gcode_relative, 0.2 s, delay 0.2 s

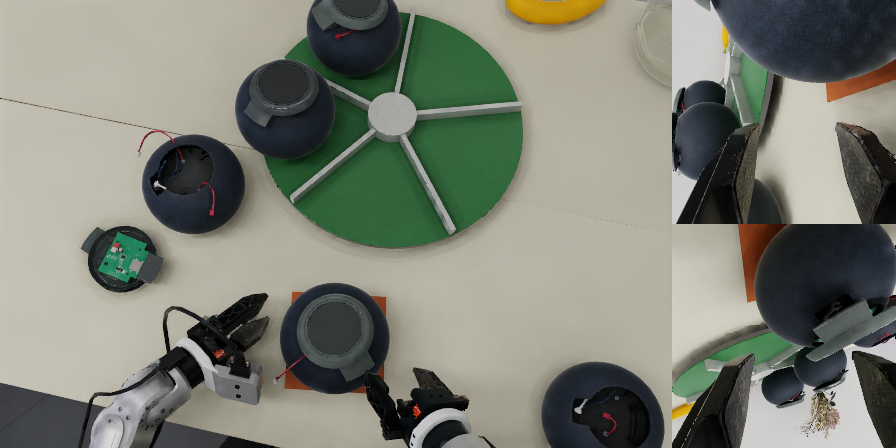R 218 -74 131, 54 48 -70, -29 88 38, 55. L 271 103 56, 77 -53 -35, -45 -5 -89, 42. Camera 140 -23 842, 32 7 -95, 21 -98 0

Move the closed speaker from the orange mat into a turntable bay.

T1 G91 G1 X8.8 Y-3.7 Z-15.3 A11.2 B3.5 C-9.2 S45.7
T2 G91 G1 X-0.7 Y-1.6 Z-2.7 A1.1 B-0.7 C0.6 S41.4
